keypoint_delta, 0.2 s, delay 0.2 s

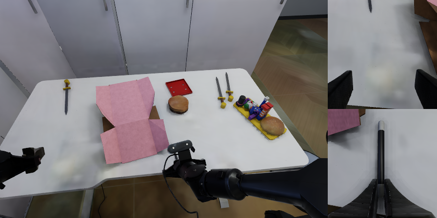R 54 594 253, -16 82 55, 96 0 28, 7. L -349 391 187, -14 70 70, 98 1 19, 69. Camera 607, 0 76 65, 100 0 0

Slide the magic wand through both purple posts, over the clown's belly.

R500500499509500502495500498 L500500500504500501496500499
